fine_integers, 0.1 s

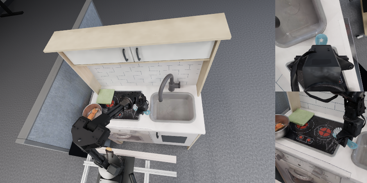R 277 -102 58, -2 1 -100, -94 33 2, 22. Camera 9 -250 746, 47 24 -85, 14 -97 -19
27705,-10195,5814,18166,-25547,-287,2162

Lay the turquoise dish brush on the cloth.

28645,-7436,5896,17667,-25894,-290,0
